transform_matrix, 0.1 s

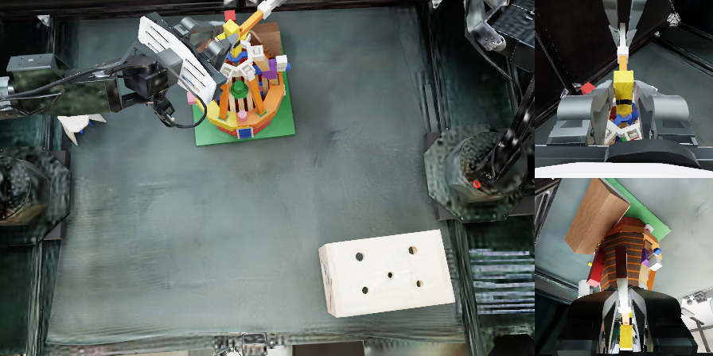R 260 -68 275, -28 37 -89, -75 -66 -4, 8. L 178 15 301, 60 -63 -49, -73 -69 -1, 19. Camera -191 -26 901, 23 -2 -97, -5 -100 0
right matrix: 0.603 -0.747 -0.281 0.260 -0.650 -0.664 0.369 -0.068 -0.462 -0.040 -0.886 0.275; gripper: 0.008
left matrix: 0.332 -0.728 0.600 0.178 -0.364 -0.686 -0.630 0.015 0.870 -0.009 -0.492 0.301; gripper: 0.019

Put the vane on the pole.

right matrix: 0.596 -0.751 -0.284 0.254 -0.653 -0.659 0.374 -0.062 -0.468 -0.037 -0.883 0.275; gripper: 0.000
left matrix: 0.337 -0.725 0.600 0.179 -0.370 -0.688 -0.624 0.016 0.866 -0.011 -0.501 0.299; gripper: 0.000
